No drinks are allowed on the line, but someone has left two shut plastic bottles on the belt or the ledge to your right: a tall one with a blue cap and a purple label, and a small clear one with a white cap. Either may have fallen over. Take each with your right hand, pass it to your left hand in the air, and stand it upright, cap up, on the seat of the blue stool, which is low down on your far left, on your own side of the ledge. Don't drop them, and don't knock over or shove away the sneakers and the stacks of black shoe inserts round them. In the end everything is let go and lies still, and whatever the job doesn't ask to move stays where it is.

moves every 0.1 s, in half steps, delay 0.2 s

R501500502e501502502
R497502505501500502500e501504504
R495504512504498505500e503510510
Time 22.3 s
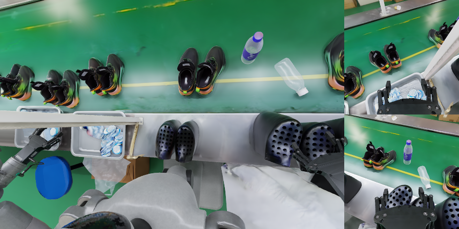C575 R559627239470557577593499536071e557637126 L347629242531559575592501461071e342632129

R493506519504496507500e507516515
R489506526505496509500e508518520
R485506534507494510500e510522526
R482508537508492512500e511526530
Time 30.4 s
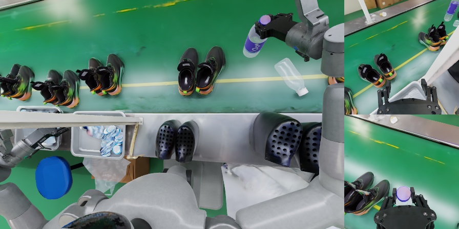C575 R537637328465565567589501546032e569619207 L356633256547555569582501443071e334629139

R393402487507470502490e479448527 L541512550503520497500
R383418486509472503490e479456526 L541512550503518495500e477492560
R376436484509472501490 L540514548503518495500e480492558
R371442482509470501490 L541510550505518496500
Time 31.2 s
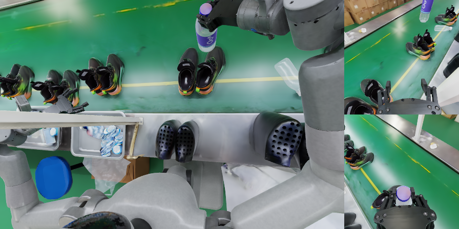C575 R492608322438559551563499577032e559605221 L373637276568547557564501423071e325623162

R373518462501476497490 L553514536503518495500
R374530460499476498490 L558512530503518495500
R375544455499478496490 L558512524503518495500
R377548454499478496490 L559512521501518496500
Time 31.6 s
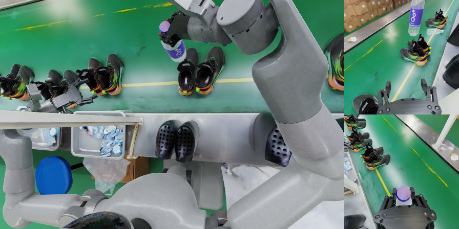C575 R464610314430560539548499588032e552604227 L384639283576542549554501416071e324618174

R378550452497478499490e457500530 L561512521501516496500
R379550454497478499490e453496529 L563510520503518495500
R394546462499482496490 L555510516503516495500
R403536465499484496490 L548510514501514496500
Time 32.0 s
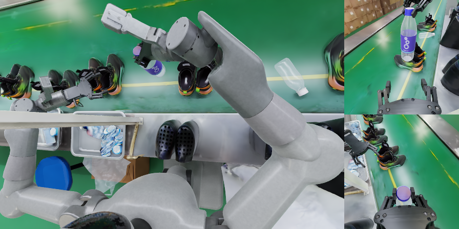C575 R439621305426562527534500594032e543606233 L396640288583538540543501410071e324615185

R434526477499490498490 L533508511499510496500e509480535
R458514488500492500490 L521506506499506498500e507480523
R482504497e492488502 L508500504
R494498500e499486498 L503498501
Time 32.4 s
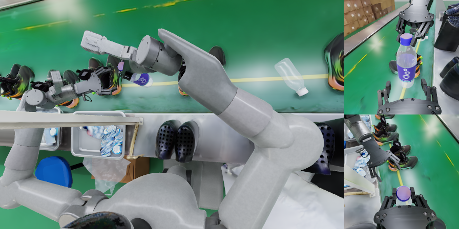C575 R422628298426564519524500597032e534607238 L405642290588535533535501406071e326612194

R504492505
R504492505
R502492506
R501492504
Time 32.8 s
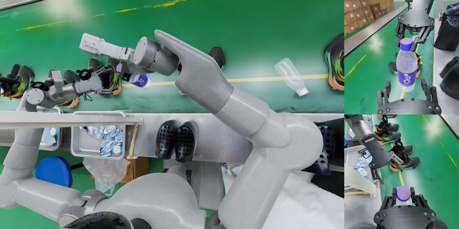C575 R421629297425564517523501597032e533605239 L405642290588535532534501406071e327611194

R501494502
hold
hold
hold
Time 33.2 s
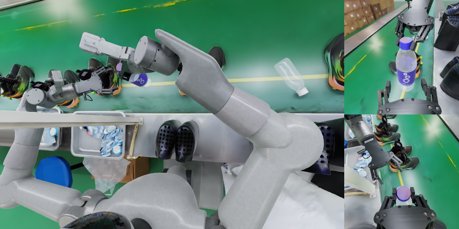C575 R421628298425564518523500597032e534605239 L405642291588535532534501406071e327611195

L515504502
L532508503
L551518503
L559522507496502501500
L555524510
L550522512
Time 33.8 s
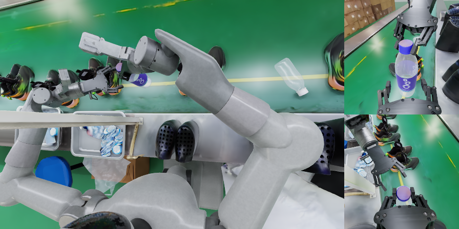C575 R421628298425564518523500597032e534605239 L410643292588535533535502406071e327610197

L541520510
L536518508
L525514505
L518510503e509488514
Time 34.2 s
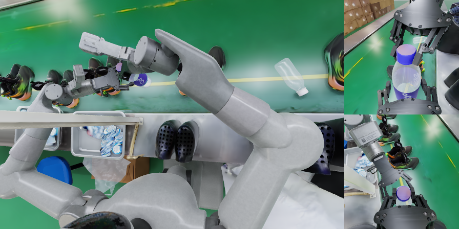C575 R421628298425564518523500597032e534605239 L421647295588535532534501406071e330609204

L509506501500500500460e504488507
L503502501501500502460
L500500500500500500460
L502500499500500500460
